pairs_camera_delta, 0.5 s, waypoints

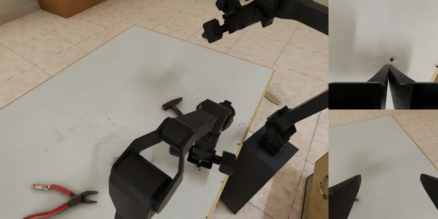R 174 -273 699, -44 -5 90, 81 -45 37, 86. L 108 179 635, -2 68 73, 93 28 -24, 0. Camera 625, 0 -66 -75

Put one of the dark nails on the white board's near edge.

L: position x=-149 y=-20 z=+16 rotation rx=+0.0 ry=-13.0 rz=-14.8
